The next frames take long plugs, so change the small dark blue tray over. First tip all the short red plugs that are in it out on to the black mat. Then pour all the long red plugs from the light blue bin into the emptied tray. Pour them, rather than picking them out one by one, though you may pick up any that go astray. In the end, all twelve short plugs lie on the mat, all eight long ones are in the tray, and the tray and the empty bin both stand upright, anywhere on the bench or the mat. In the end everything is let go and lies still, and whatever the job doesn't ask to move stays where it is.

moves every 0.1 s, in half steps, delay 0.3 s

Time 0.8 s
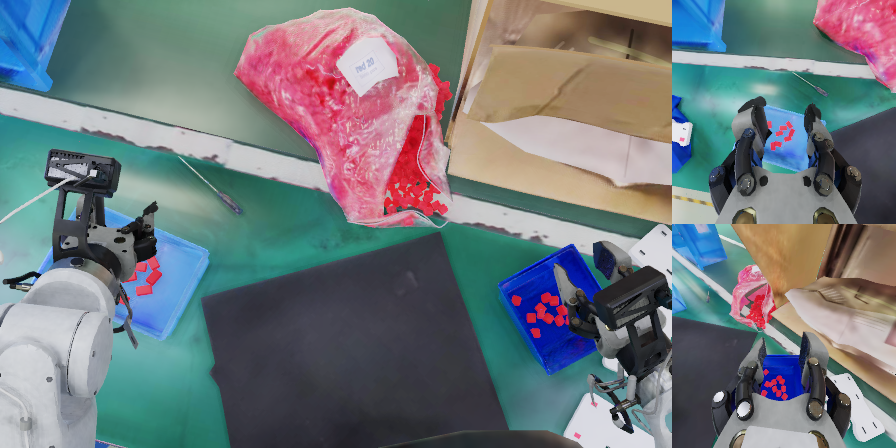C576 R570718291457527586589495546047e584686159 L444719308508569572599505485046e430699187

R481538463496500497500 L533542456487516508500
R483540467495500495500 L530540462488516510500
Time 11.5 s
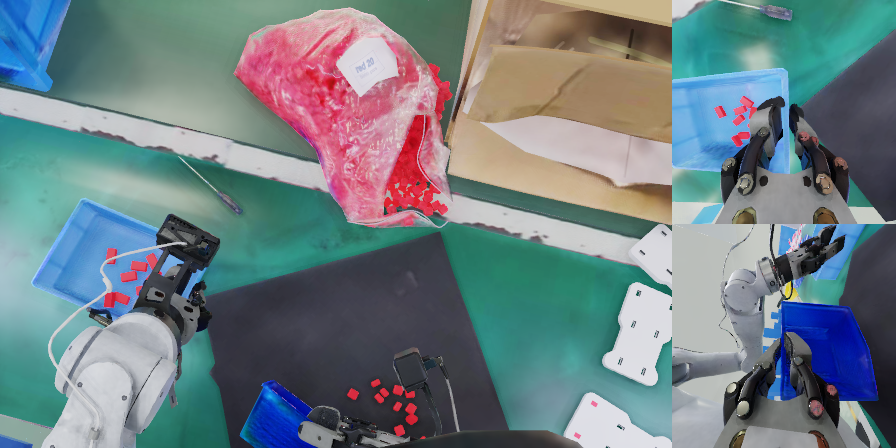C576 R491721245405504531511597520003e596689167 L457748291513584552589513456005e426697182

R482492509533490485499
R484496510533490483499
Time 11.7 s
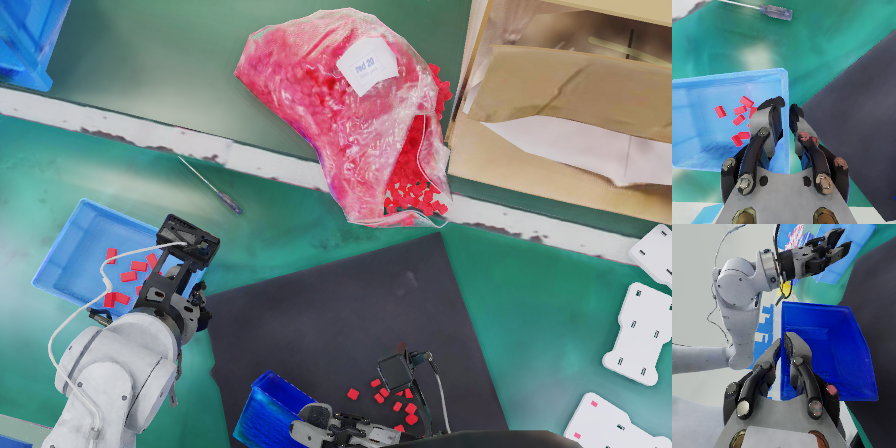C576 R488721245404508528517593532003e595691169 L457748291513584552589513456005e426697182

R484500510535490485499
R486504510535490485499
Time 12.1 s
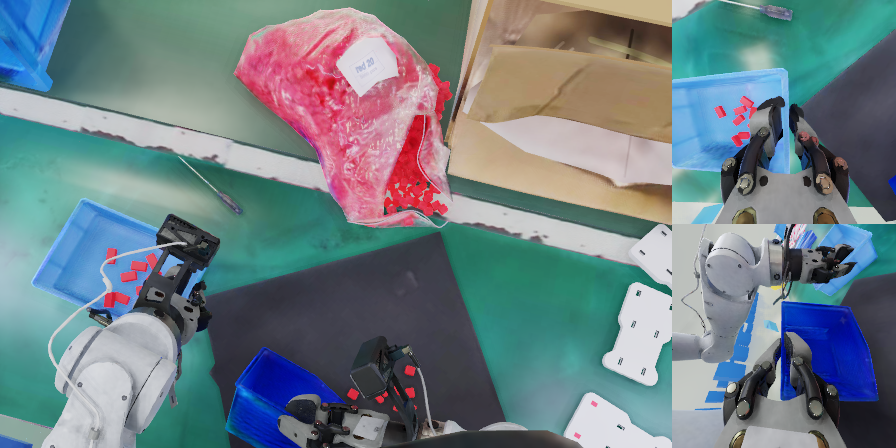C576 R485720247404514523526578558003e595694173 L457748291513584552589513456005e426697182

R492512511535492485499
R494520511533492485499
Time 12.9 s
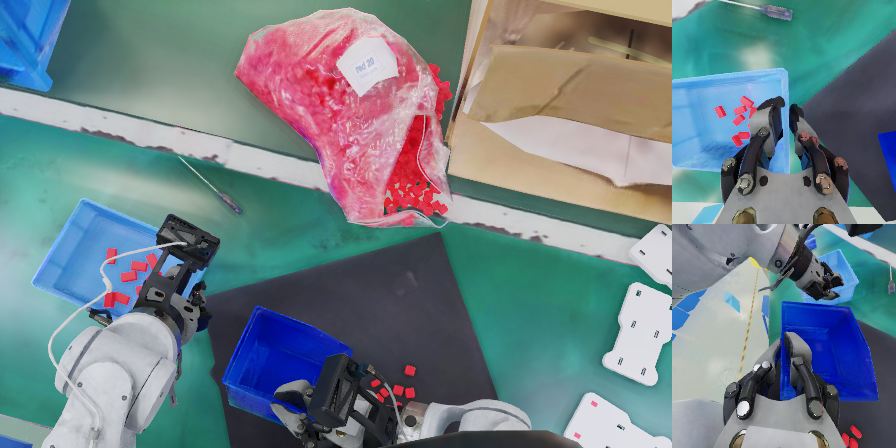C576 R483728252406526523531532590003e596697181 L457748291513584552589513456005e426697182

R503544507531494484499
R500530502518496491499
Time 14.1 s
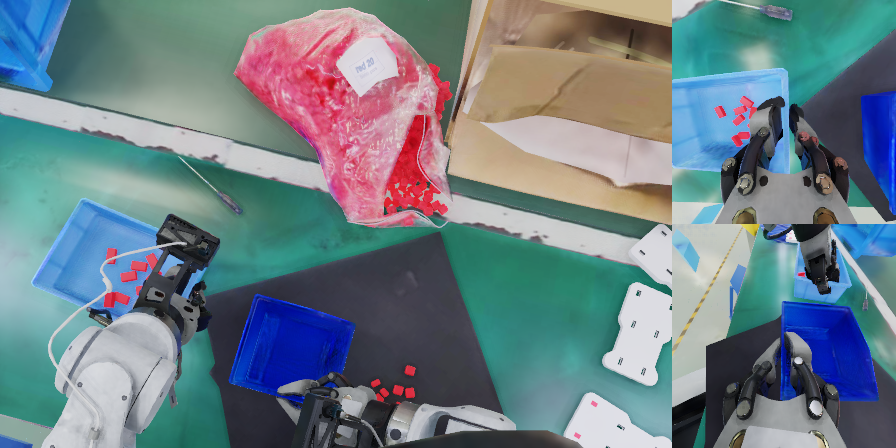C576 R484744254410533529527491596003e598699187 L457748291513584552589513456005e426697182

hold
hold
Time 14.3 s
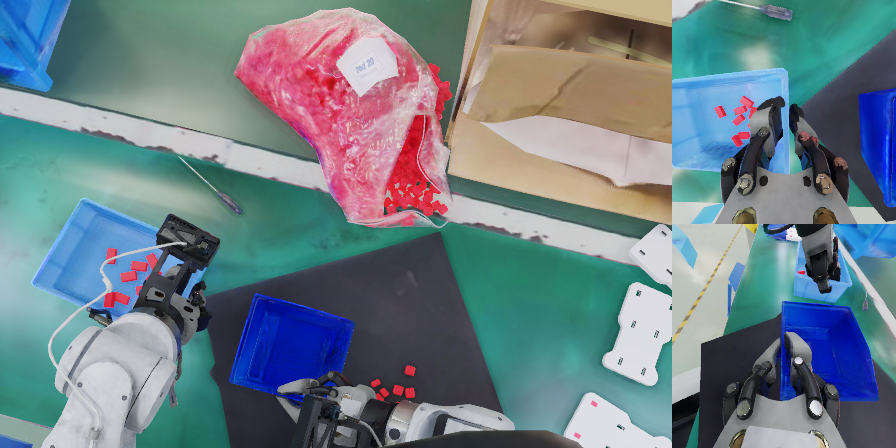C576 R484745255410533529527489596003e598699188 L457748291513584552589513456005e426697182

R500500502500500500540 L500498498
R500498502500500500540
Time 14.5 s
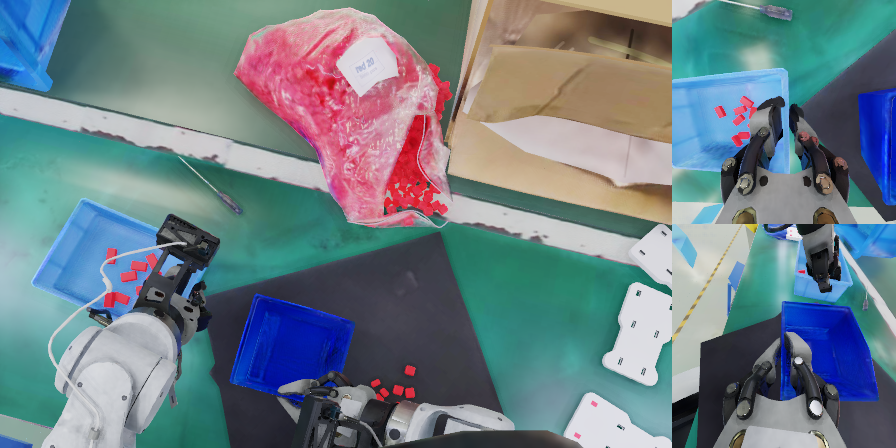C576 R484745255410533529527489596003e598699188 L457748291513584552589513456005e426697182

R508472503501498508534 L507482497501502496496
R515444506499496518515 L511466496501502492496
R542426516501496522500 L519448493502504486496
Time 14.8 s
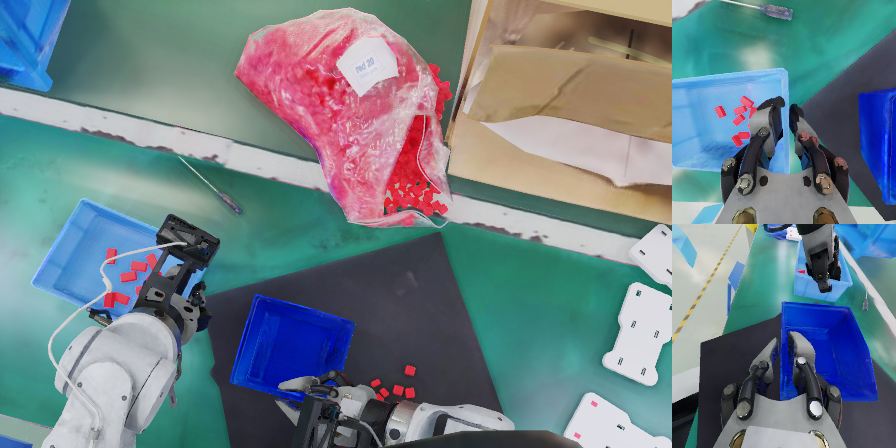C576 R484745255410533529527489596022e599699188 L457748291513584552589513456005e426697182

R561418521501496522500 L526438488503506480496
R577422528501496520500 L530432486503506478496
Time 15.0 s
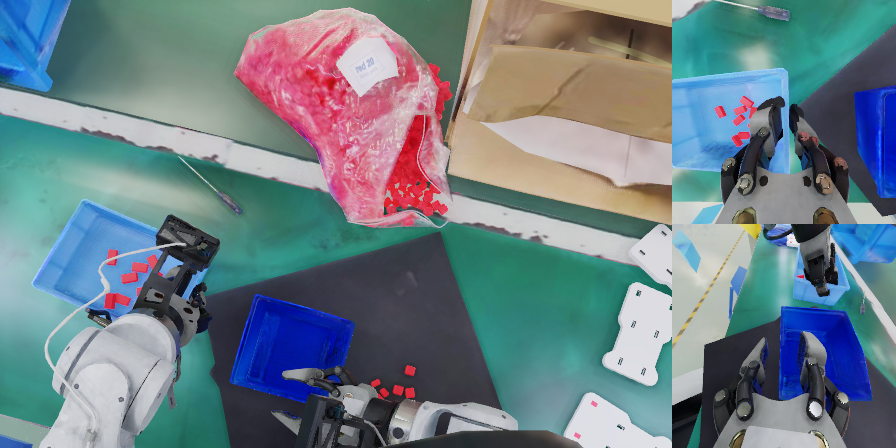C576 R485739255408527527526491596045e601698188 L458745290516584552589511455005e425697181

R581428528499496518500 L533434483502508476496
R584434531500496516500 L539434482502508476496
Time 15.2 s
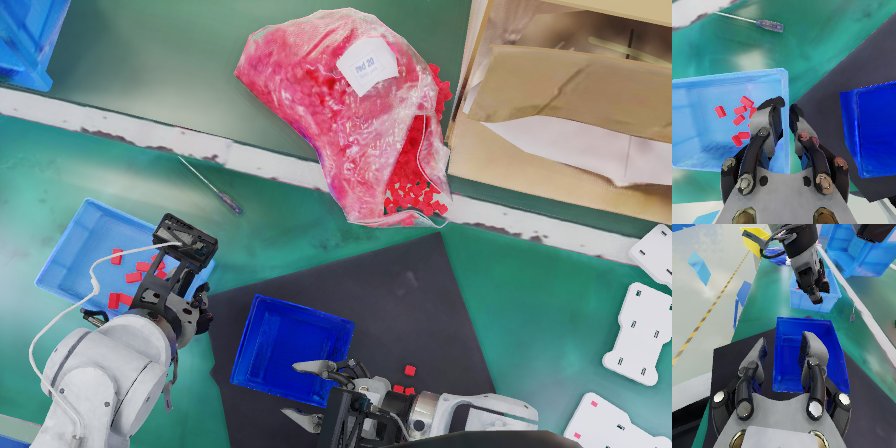C576 R489733257406521526525493597046e605696188 L460741289521583552589506454005e425697180

R585434529502496516500 L539434480502506476496
R586438531502496514500 L550434479502508474496
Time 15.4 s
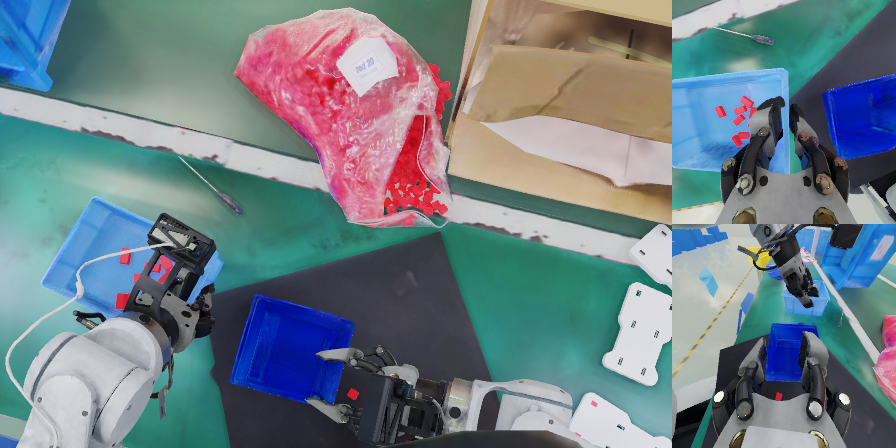C576 R497724259404513524524495597046e611693189 L464734288530581551587499452005e424697179

R588440532500496512500 L554434478500508472496e491496495
R590440532500498512500 L558432474501506470496e489494494
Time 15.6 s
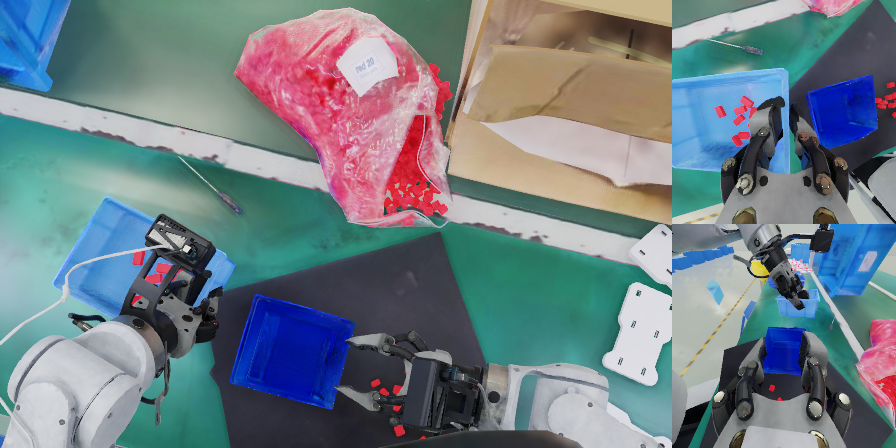C576 R505717262403506523522497597046e616689190 L468727285538578550586491449005e424697178

R588440532500498514500 L559432472500506472496
R571456525500498510500e551442534 L553446474500506476496
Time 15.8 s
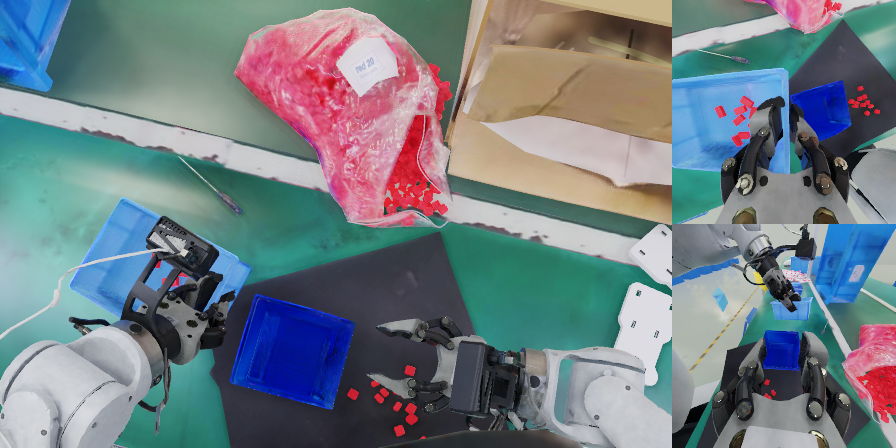C576 R516708266402499521521498598046e623683192 L475719282550572548582479446005e424696177

R556472521499498506500e549442538 L541460480501504482496
R527492506 L522480489501502490496e490496497
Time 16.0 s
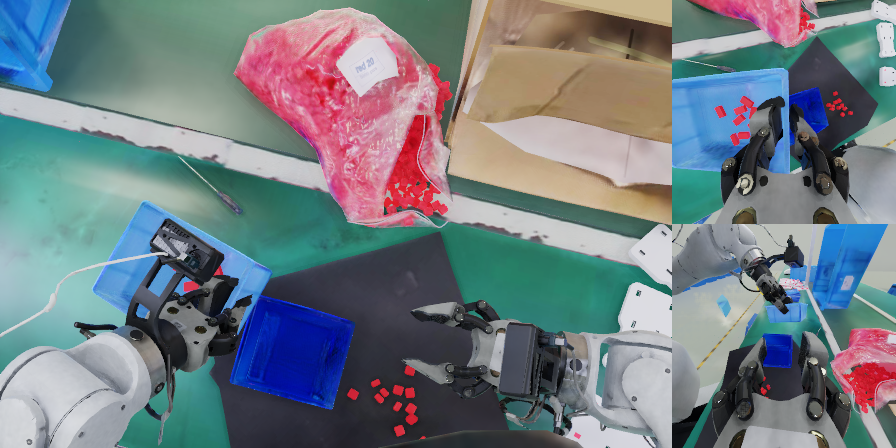C576 R523703268402495520520499598046e626680193 L479714280556568548579473445005e423696177

R510502503 L509492497e486494500
R502502500
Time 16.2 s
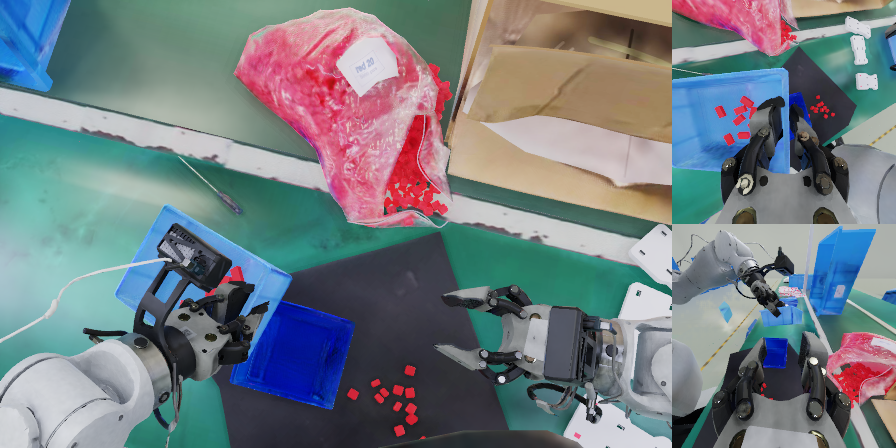C576 R531697271402490519519500598046e631674197 L484708277563563546575466444005e424696176

L504496501
L504496501
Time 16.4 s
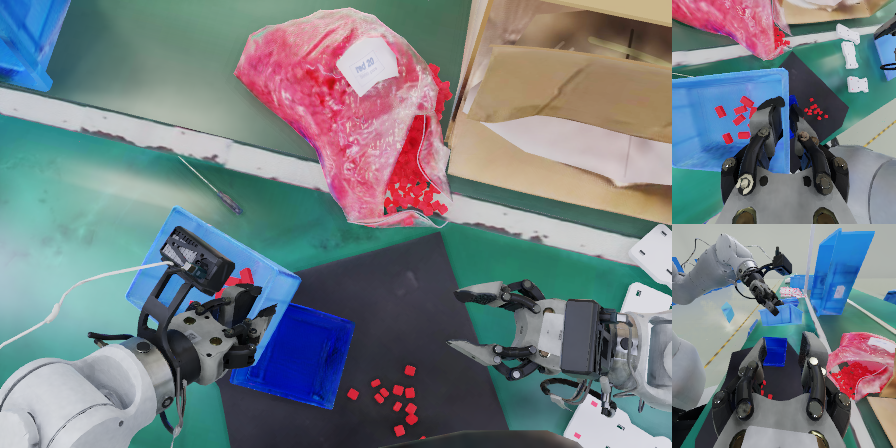C576 R532697272402490518518500598046e633672198 L485708277564561547575465443005e424696175

L504498501
hold
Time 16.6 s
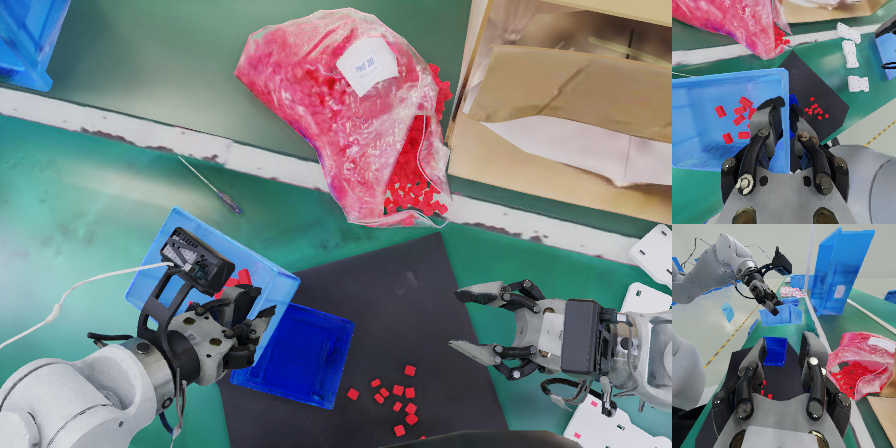C576 R532698272402490518518500598046e633672198 L485708277564561546575465443005e423696175

hold
hold
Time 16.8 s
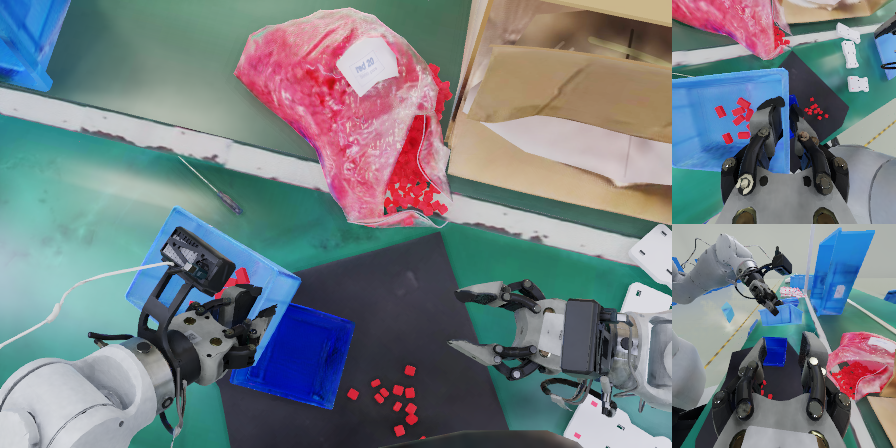C576 R532697272402490518518500598046e633672198 L485708277564561546575465443005e423696175

hold
hold
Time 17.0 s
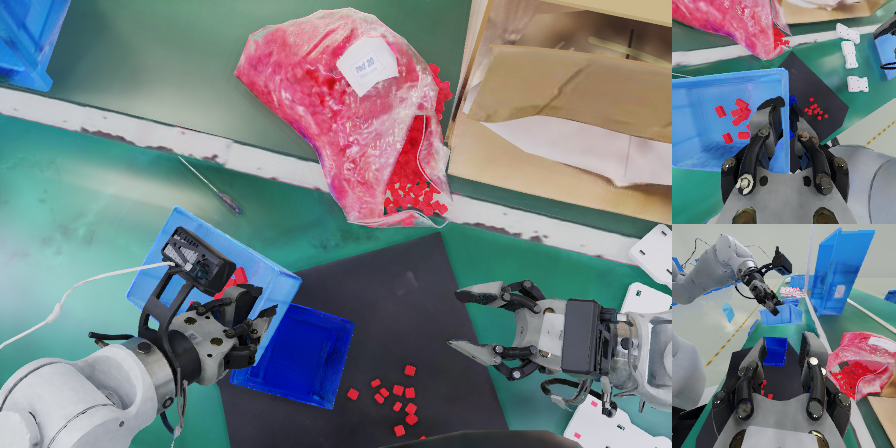C576 R532698272402490518518500598046e633672198 L485707277564561546575465443005e423696175

hold
L522480487498502490496
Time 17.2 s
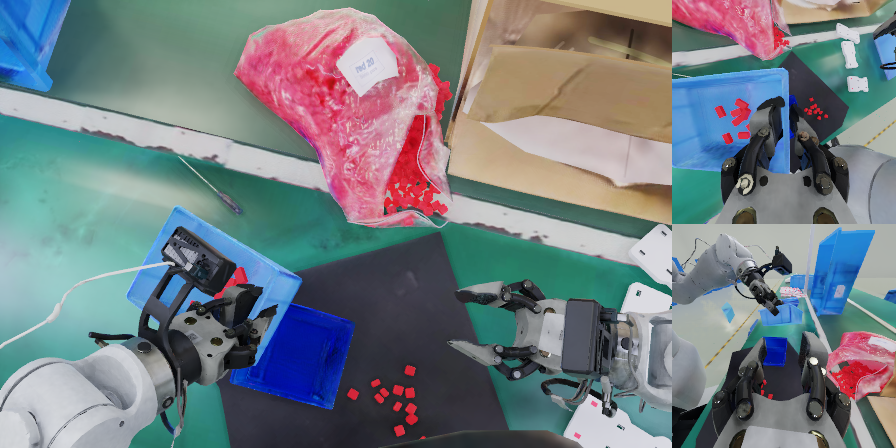C576 R532698272402490518518501598046e633672198 L485707277564561546574465443005e423696176

L544462476497504479496
L562450465499506469496
L571446458497506465496e518502472
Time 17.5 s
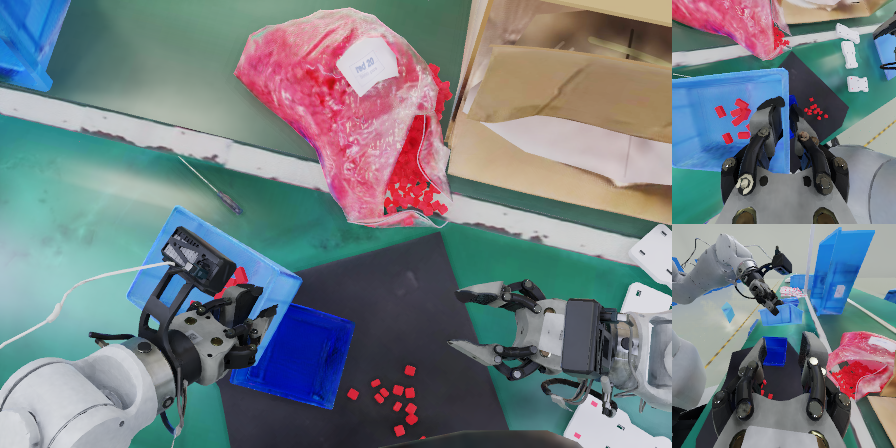C576 R532698272402491518518501598046e633672198 L486707277565560546574464443005e423696175

L563452459497506465496e519500468
L557462460497506467496
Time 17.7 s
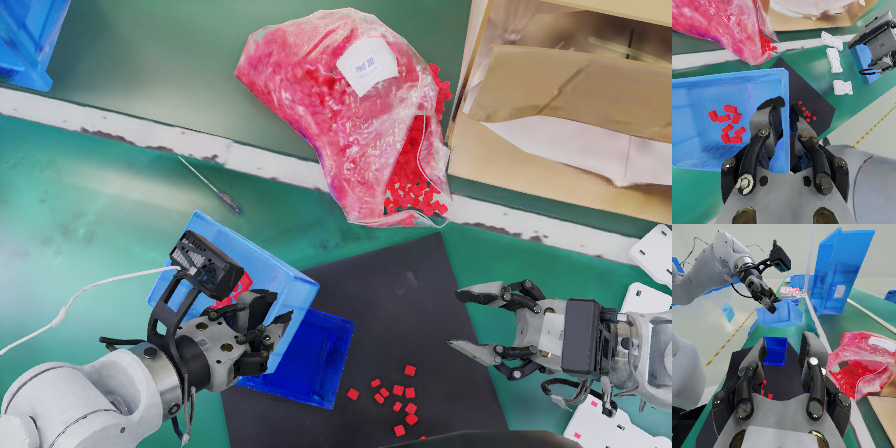C576 R532698272402491518518501598046e633672198 L492702274571554544569457442005e425696174

L539478471497502477496
L535478469496502475496
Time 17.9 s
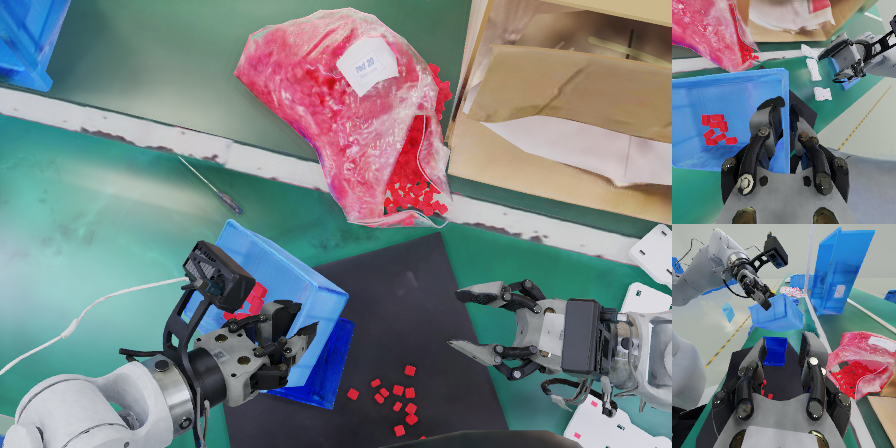C576 R532698272402491518518501598046e633672198 L499696270579545542561448441005e427697172

L538474463495504467496
L525484465496504463496
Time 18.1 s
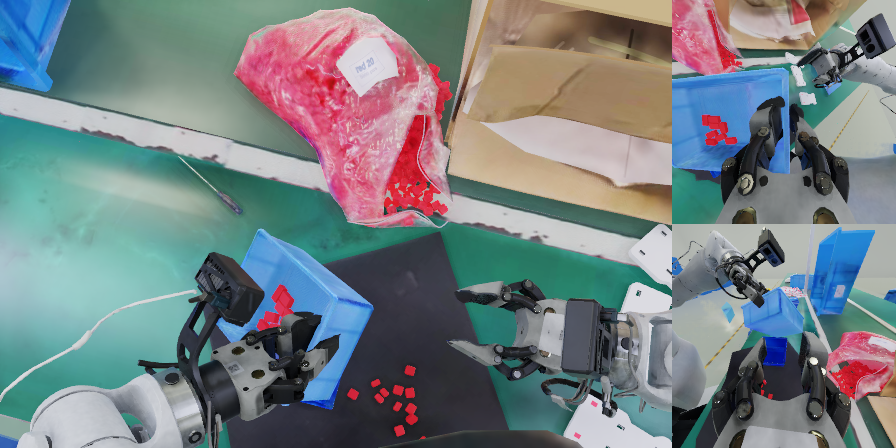C576 R532698272402491518518501598046e633672198 L504693266584535540553440440005e430697168

L512496472494502463496
L486504484492500462496
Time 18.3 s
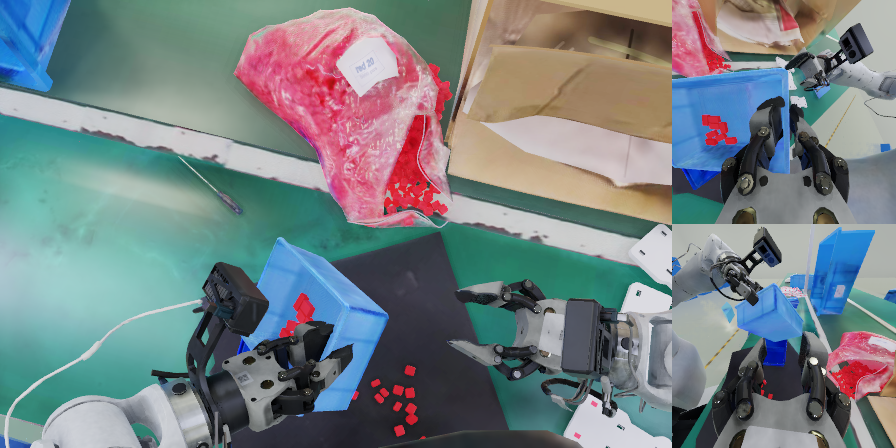C576 R532698272402491518518501598046e633672198 L507690263588528539547435440005e432697165

L469504491492500462496
L447510504493500465496
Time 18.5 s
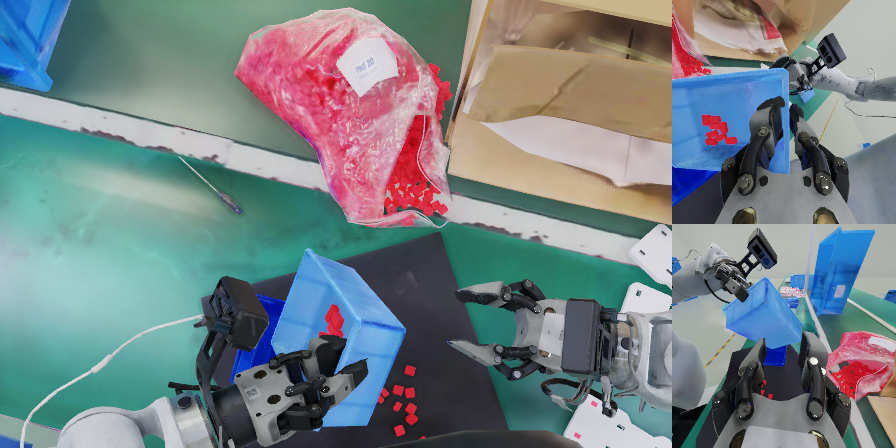C576 R532698272402491518518501598046e633672198 L510688259592513537534427440005e434696160

L436512507493500465496
L431516512493498467496
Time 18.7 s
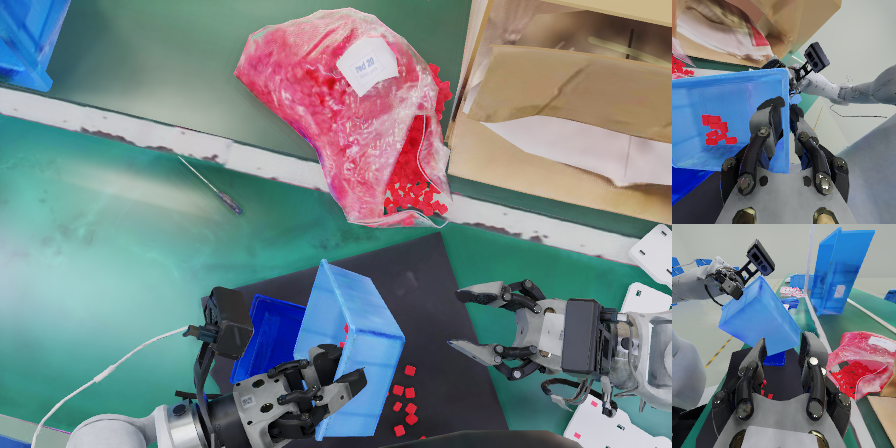C576 R532698272402491518518501598046e633672198 L507687258593499536522421442005e435695157

L432516510493498467496
L432518510495496467496
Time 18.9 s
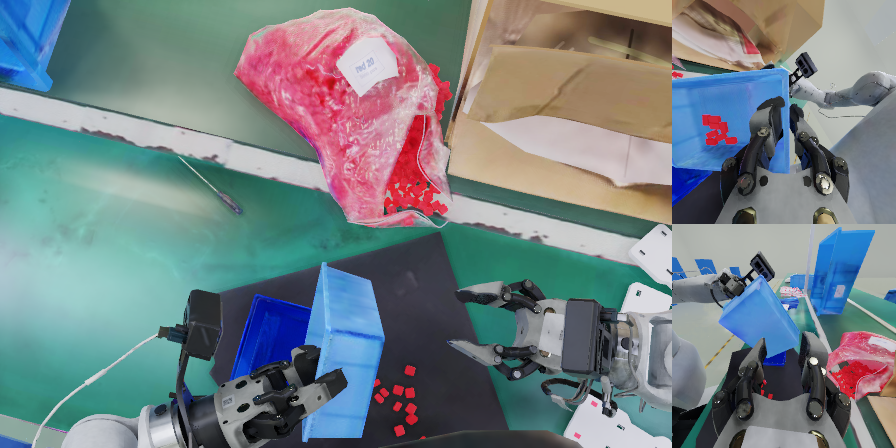C576 R532698272402491518518501598046e633672198 L502687258593489536512419443005e434694157

L432516510495496465496
L434514508493496465496
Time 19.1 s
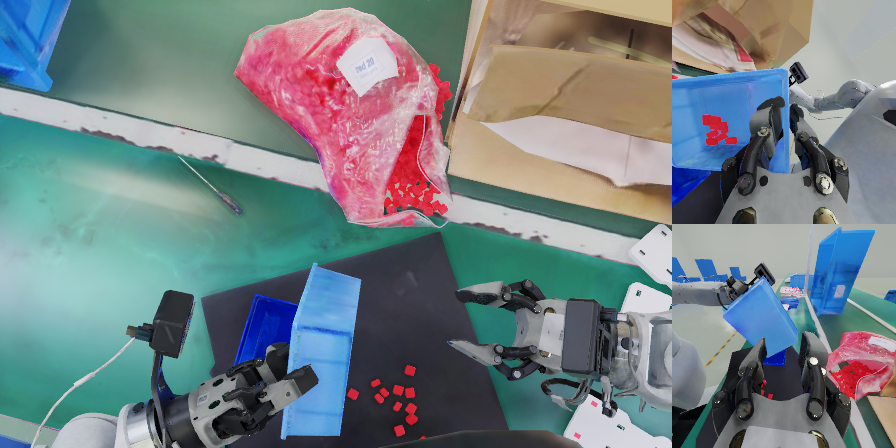C576 R532698272402491518518501598046e633672198 L495688259590477536501417445005e432694158

L438512507495498467496e504506513
L465510503497500481496e517510507
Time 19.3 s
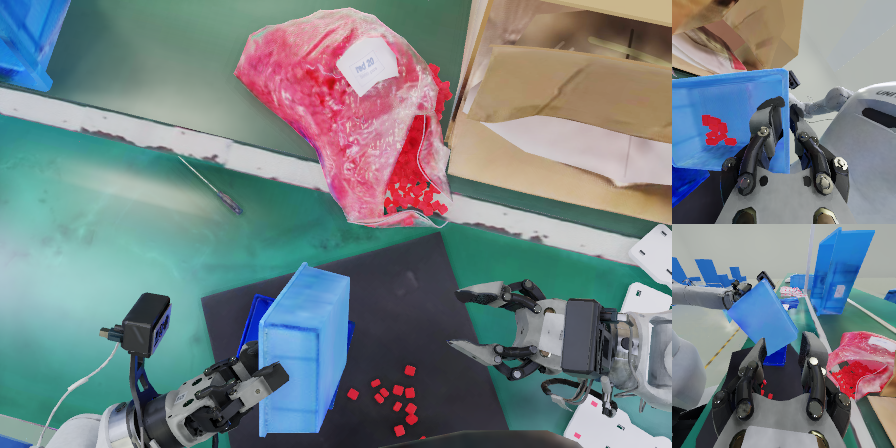C576 R532698272402491518518501598046e633672198 L486689261584462538487417446005e429694159

L469506505496496483496
L461500502497496477496
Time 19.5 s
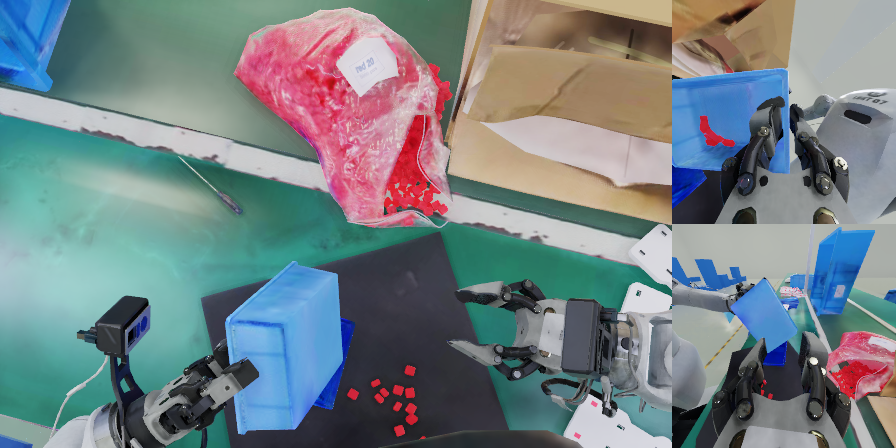C576 R532698272402491518518501598046e633672198 L481689261580455540479418447005e429694160

L465506501497496481496
L482506499498498490496
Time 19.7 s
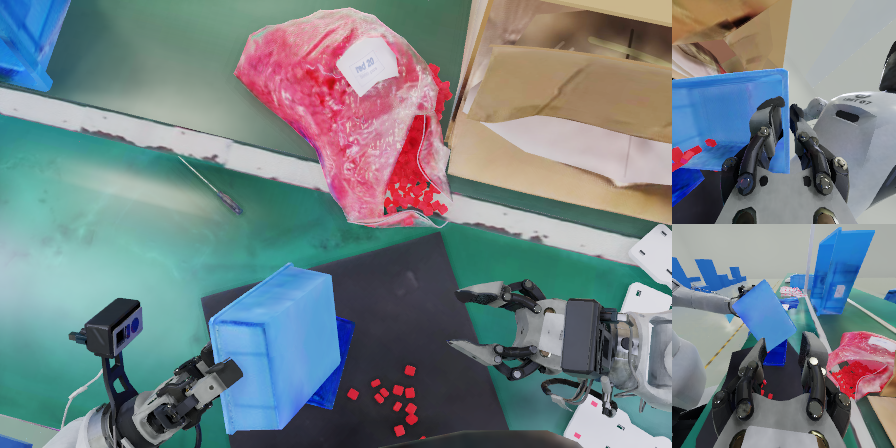C576 R532698272402491518518501598046e633672198 L476690261575448541472419448005e430695161

L486504500500500490496e514506504
L482504499500500488496e516508504
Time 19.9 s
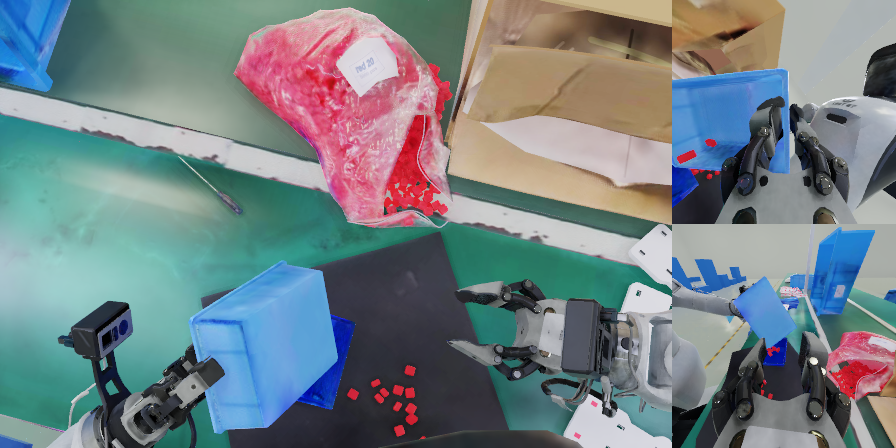C576 R532698272402491518518501598046e633672198 L472690262570443543467421448005e430695162

L482504501500496490496
L484504500499498492496
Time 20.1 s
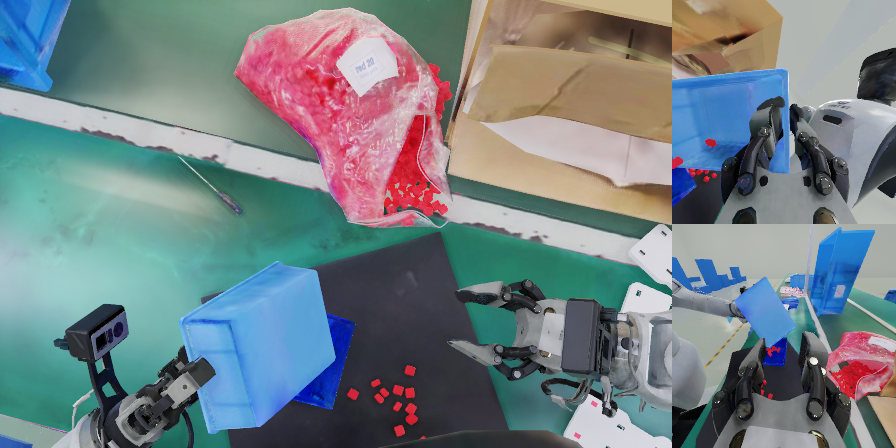C576 R532698272402491518518501598046e633672198 L471690261568441543465422448005e431695162

L484502500500498490496
L486504500499498492496
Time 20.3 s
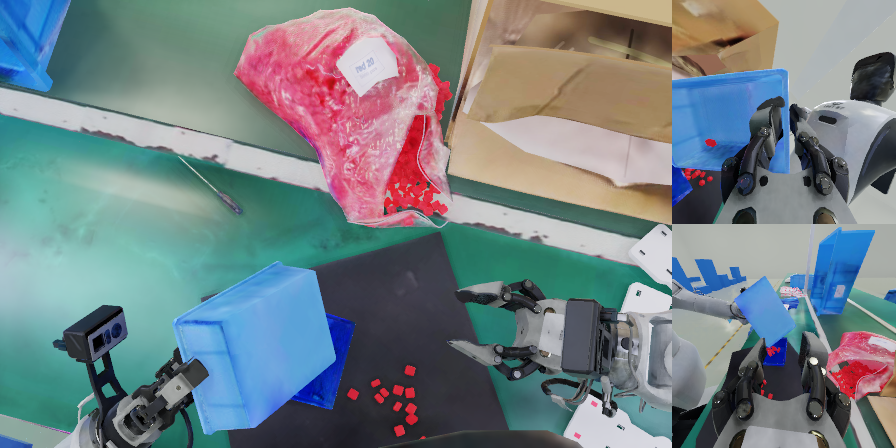C576 R532698272402491518518501598046e633672198 L469691261565438543462424448005e432696163

L488504498499498492496
L494502499
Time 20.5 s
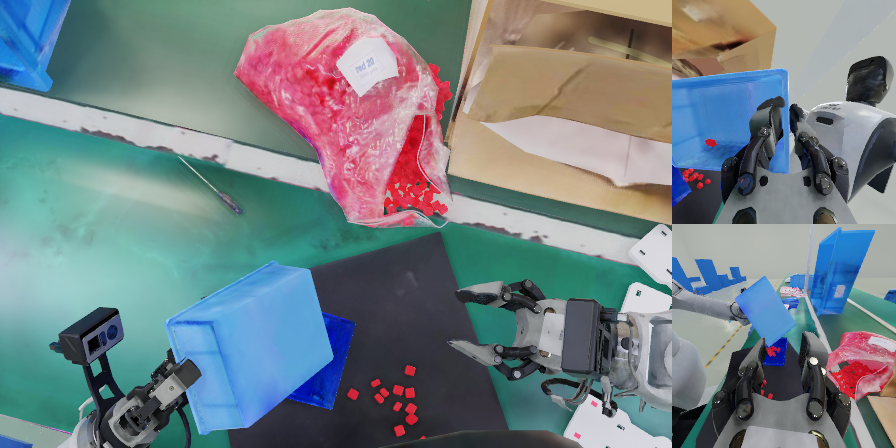C576 R532698272402491518518501598046e633672198 L467691261563436544459425448005e433696163

hold
hold
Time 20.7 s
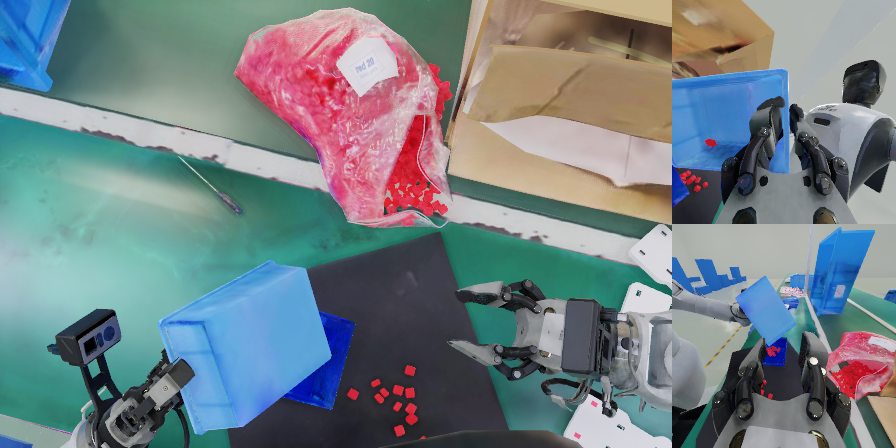C576 R532698272402491518518501598046e633672198 L465691261560434545457426448005e433696163

hold
hold
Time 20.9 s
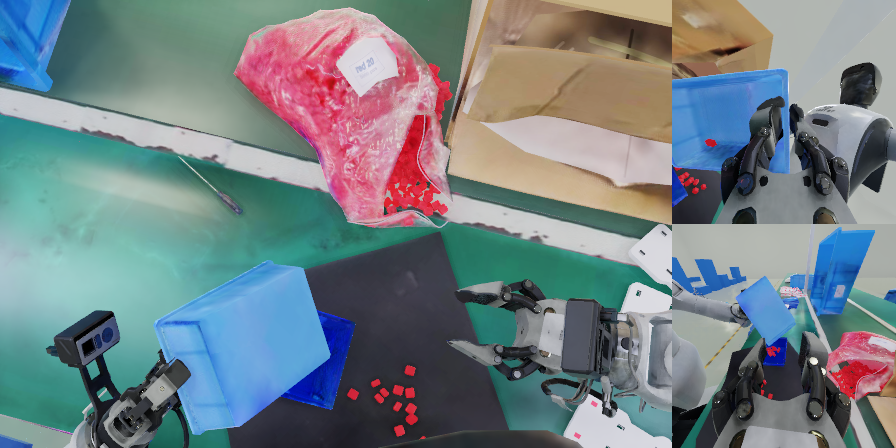C576 R532698272402491518518501598046e633672198 L465691261559433545457427448005e433697163

L488496500500502490496
L475494502498502484496
L477496503498500486496
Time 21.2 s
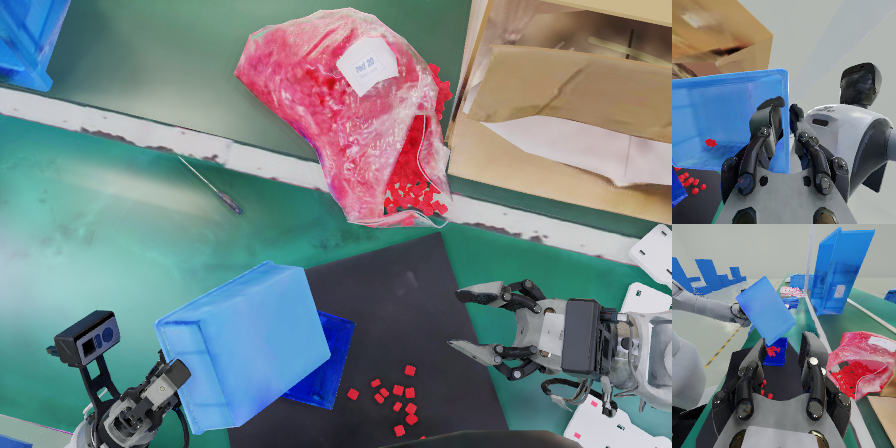C576 R532698272402491518518501598046e633672198 L465691261559433545457427448005e433697163

L475486502499500482496
L467478503497500477496
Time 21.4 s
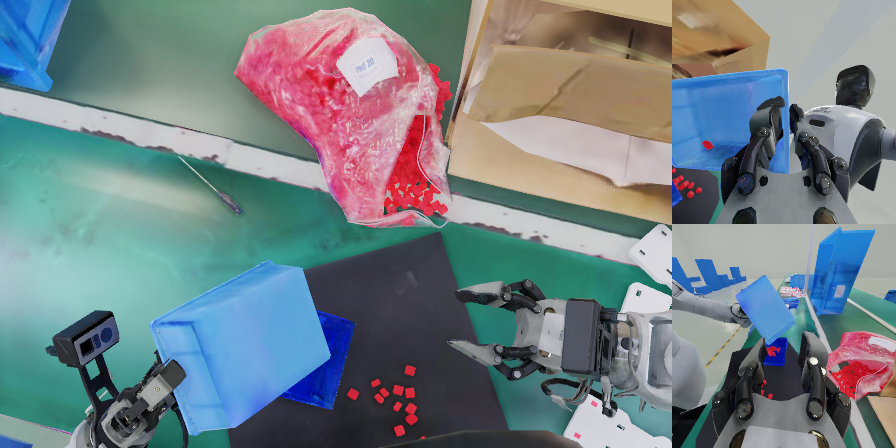C576 R532698272402491518518501598046e633672198 L462691262555430545452429448005e433697164

L479486503498500486496
L494496499e513502496
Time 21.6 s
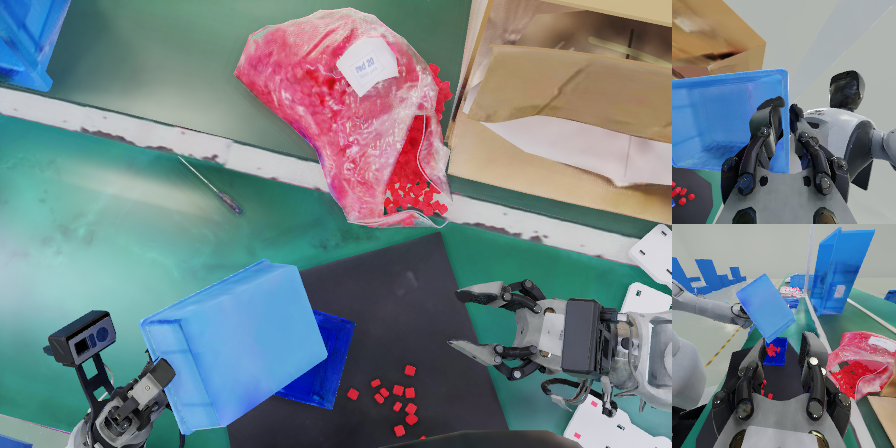C576 R532698272402491518518501598046e633672198 L461690262552427545448431449005e434697164

Le510502498
hold
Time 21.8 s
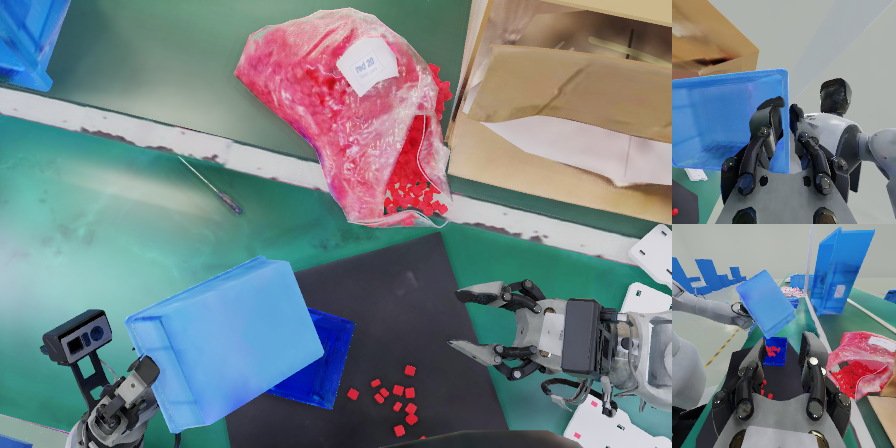C576 R532698272402491518518501598046e633672198 L458688262546424546444435449005e435697164

hold
hold
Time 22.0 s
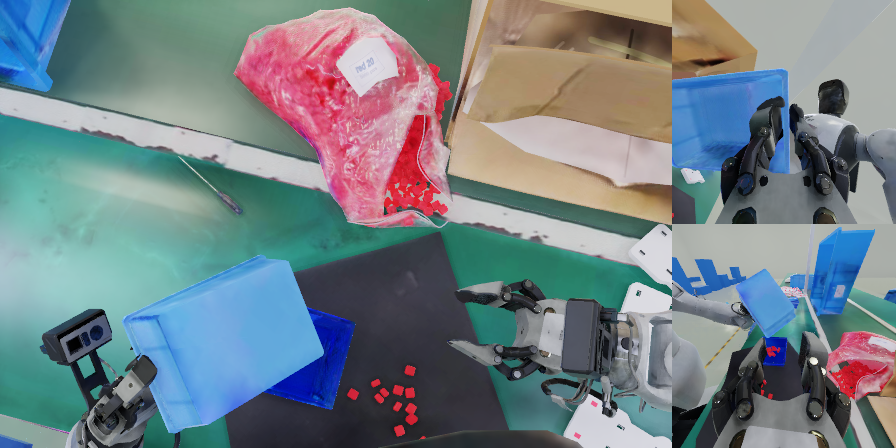C576 R532698272402491518518501598046e633672198 L457688262546424546443436449005e436698164

L514510498500500512496
L529522498503500523496
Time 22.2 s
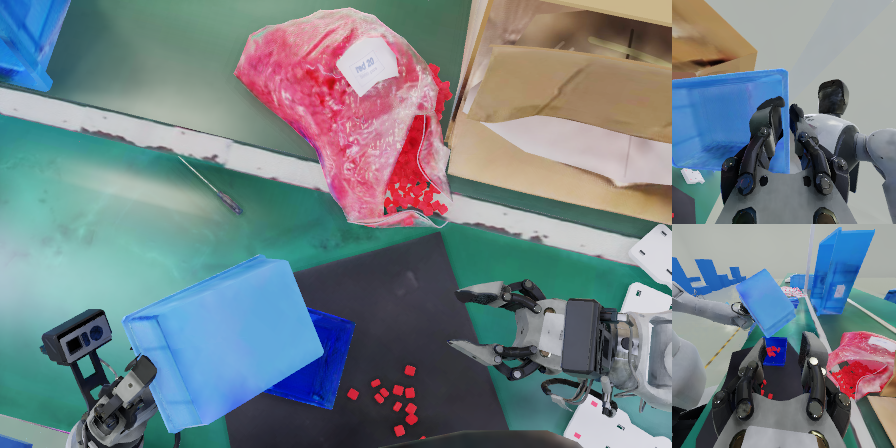C576 R532698272402491518518501598046e633672198 L457688262545424546443436449005e436698164

L541510496503500531496
L553496498503500537496
L547470499503502537496
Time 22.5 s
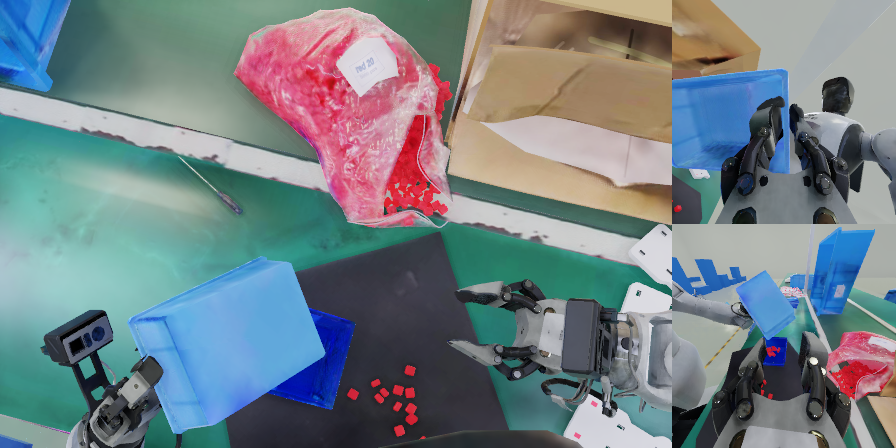C576 R532698272402491518518501598046e633672198 L460690262552427545448431449005e435697164

L536454503501502536496
L521454509502500539496e491490480
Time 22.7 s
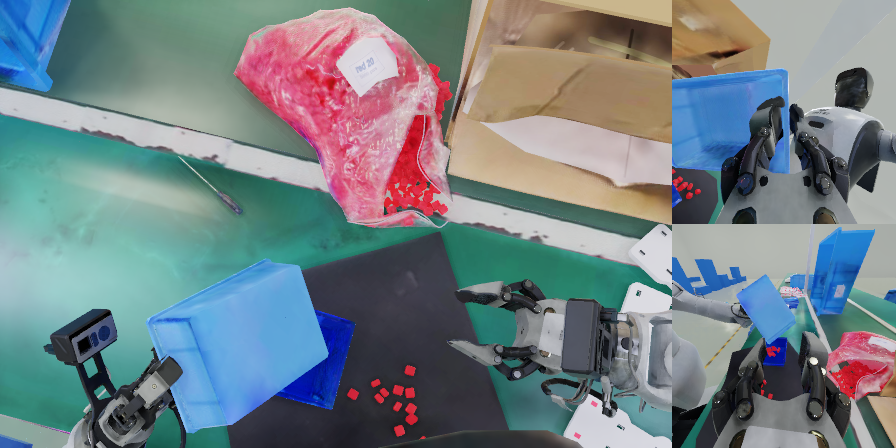C576 R532698272402491518518501598046e633672198 L465690262559433545456426449005e434697163

L512462512504500539496e491494491
L497474520503498537496
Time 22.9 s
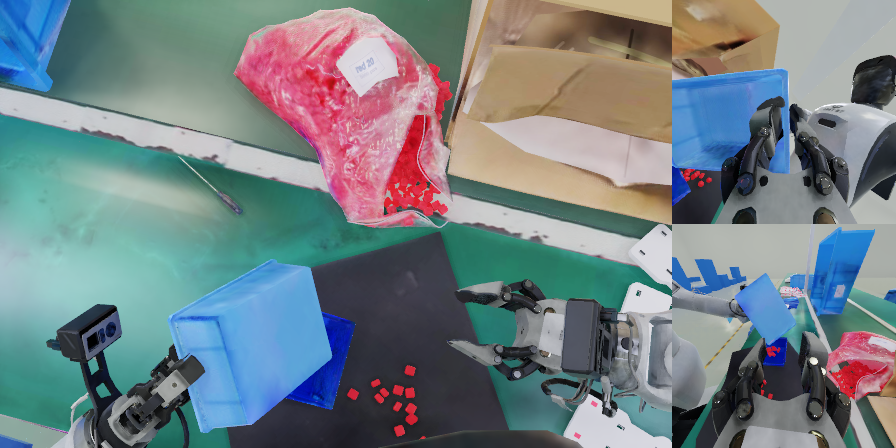C576 R532698272402491518518501598046e633672198 L470687262568442545466421449005e432695160

L491486521502500539496
L482500526502500539496
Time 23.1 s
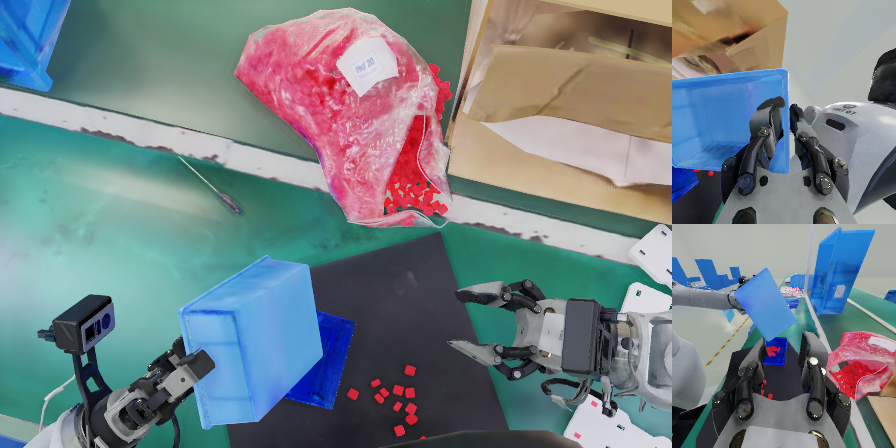C576 R532698272402491518518501598046e633672198 L472683263576453544478417449005e430694159

L477510529502500539496
L473524532502500541496
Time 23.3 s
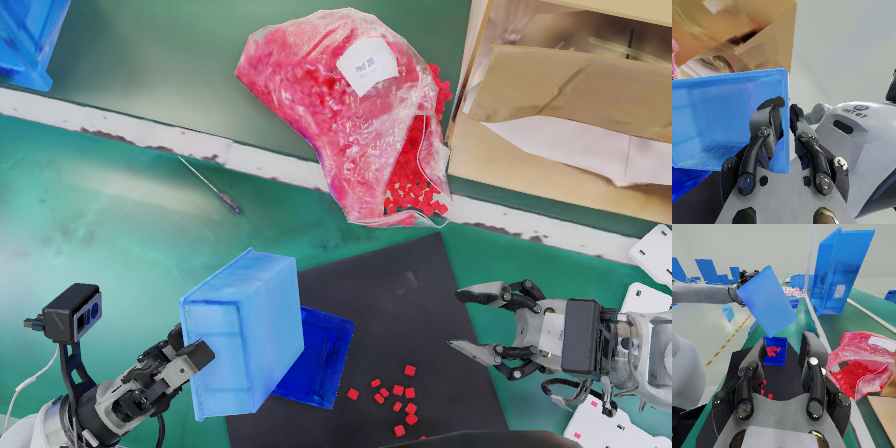C576 R532698272402491518518501598046e633672198 L472682265582464544490414449005e428693159

L471532532502498541496
L467544533500498538496
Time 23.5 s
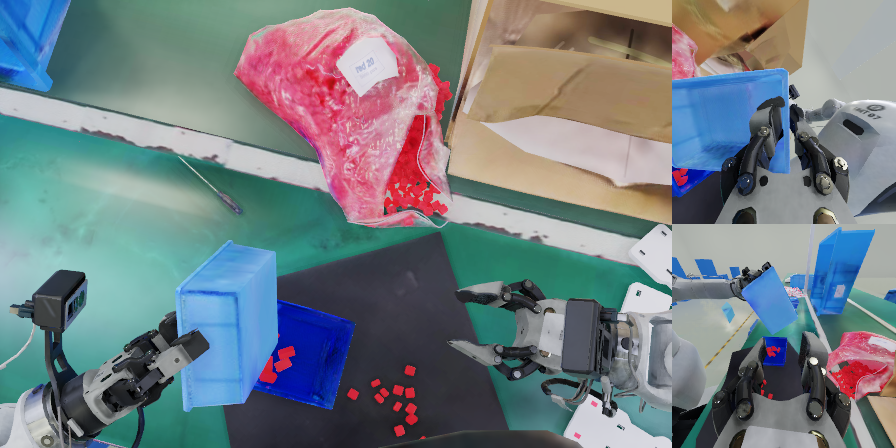C576 R532698272402491518518501598046e633672198 L470683269587479544505414449005e423692162

L465550533500498538496
L465548533500498538496
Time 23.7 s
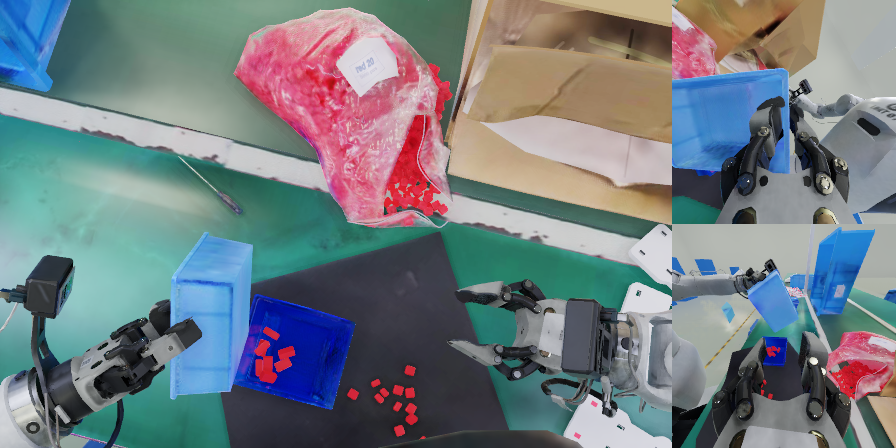C576 R532698272402491518518501598046e633672198 L467687272589492544518416449005e419691165

L467540533500498538496
L471536532500498538496
